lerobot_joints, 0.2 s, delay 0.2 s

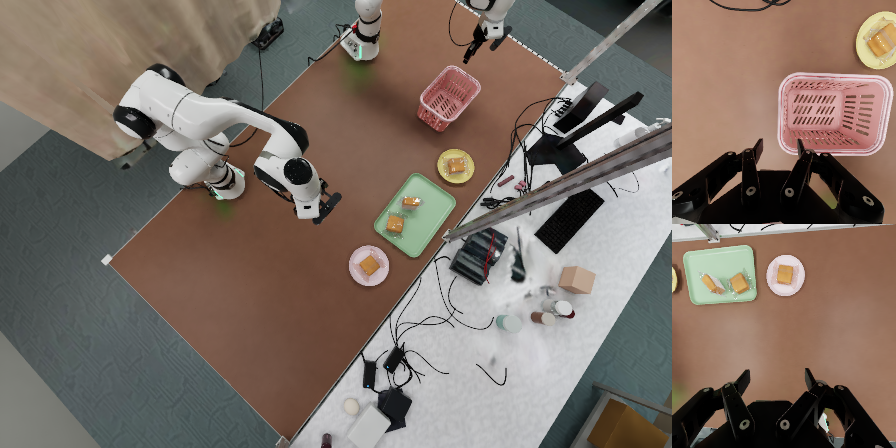R joints -2 -14 15 -119 7 105 11, 464 -386 392, 0 5 -100, 2 -100 -5, 89. L joints 16 -2 -2 -130 -4 128 16, 501 654 236, 2 -5 -100, 2 -100 5, 60. Camera 724 -554 1405, -14 16 -98, 75 66 0
{"right_j1.pos": -2.4, "right_j2.pos": -14.5, "right_j3.pos": 15.4, "right_j4.pos": -118.7, "right_j5.pos": 6.8, "right_j6.pos": 105.5, "right_j7.pos": 10.8, "right_grip.pos": 100, "left_j1.pos": 15.8, "left_j2.pos": -1.7, "left_j3.pos": -1.9, "left_j4.pos": -129.6, "left_j5.pos": -3.7, "left_j6.pos": 127.9, "left_j7.pos": 15.5, "left_grip.pos": 68}

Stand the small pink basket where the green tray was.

{"right_j1.pos": -2.4, "right_j2.pos": -14.5, "right_j3.pos": 15.4, "right_j4.pos": -118.7, "right_j5.pos": 6.8, "right_j6.pos": 105.5, "right_j7.pos": 10.9, "right_grip.pos": 100, "left_j1.pos": 15.8, "left_j2.pos": -3.0, "left_j3.pos": -1.6, "left_j4.pos": -130.3, "left_j5.pos": -3.6, "left_j6.pos": 126.4, "left_j7.pos": 15.7, "left_grip.pos": 68}
